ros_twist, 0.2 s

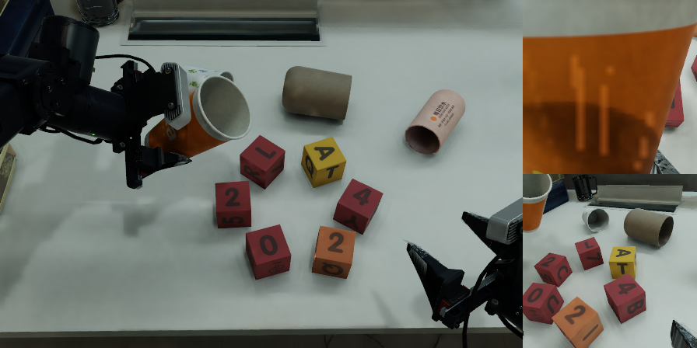R 275 -214 163, 79 56 -25, 53 -83 -17, 88. L 436 101 139, 26 -70 -66, -96 -13 -23, 67. Camera -5 2 703, 56 -1 -83, 0 -100 2

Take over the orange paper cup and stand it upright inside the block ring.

right_twist: {linear: {x: 0.143, y: 0.098, z: 0.121}, angular: {x: -0.30, y: -0.07, z: 0.93}}
right_gripper: {position: 0.088}
left_twist: {linear: {x: -0.074, y: -0.187, z: 0.016}, angular: {x: -0.94, y: 0.08, z: 0.14}}
left_gripper: {position: 0.060}
